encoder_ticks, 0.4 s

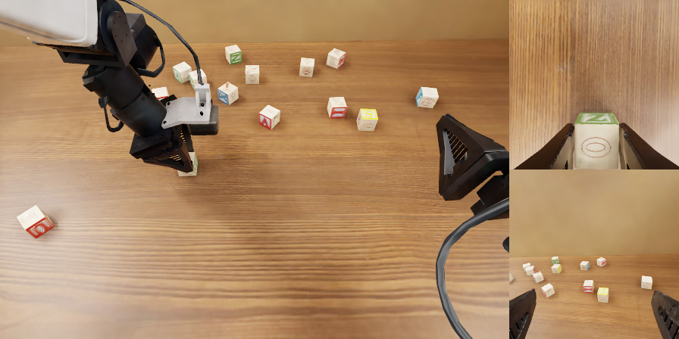R joints -7 1 1 1 -15 6, 243 -236 210, 99 13 1, 13 -99 -9, 91. L joints -10 118 76 -45 24 78, 360 117 31, -1 -41 -91, -100 -3 3, 30. Camera 10 9 442, 62 -1 -79, -2 -100 -1
1966,2062,2058,2061,1874,2114,91,1934,3386,2911,1532,2318,2932,30

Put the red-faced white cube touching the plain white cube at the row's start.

1966,2062,2058,2061,1874,2114,91,1934,3381,2913,1530,2317,2932,62
